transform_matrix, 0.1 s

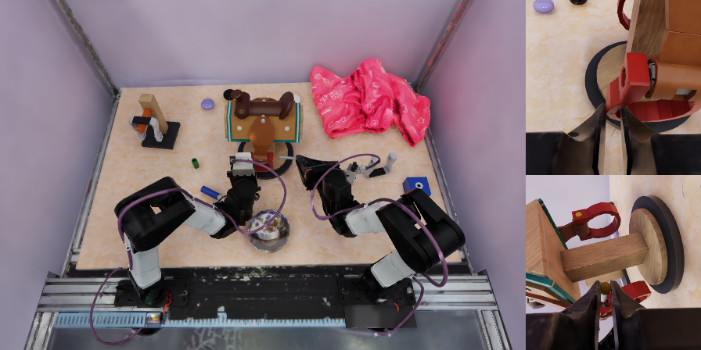R 353 -117 120, 94 23 -24, -25 2 -97, 12. L 354 45 82, 99 -2 -14, -2 -100 6, 12. Camera -161 -26 951, 49 2 -87, 0 -100 -3
right matrix: 0.212 -0.253 0.944 0.353 -0.974 0.024 0.226 -0.117 -0.080 -0.967 -0.241 0.120; gripper: 0.012
left matrix: 0.138 -0.016 0.990 0.354 0.059 -0.998 -0.025 0.045 0.989 0.062 -0.137 0.082; gripper: 0.012

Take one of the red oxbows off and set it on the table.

right matrix: 0.225 -0.272 0.936 0.351 -0.972 0.004 0.235 -0.117 -0.067 -0.962 -0.263 0.120; gripper: 0.000
left matrix: 0.141 -0.014 0.990 0.352 0.054 -0.998 -0.022 0.046 0.989 0.056 -0.140 0.081; gripper: 0.000
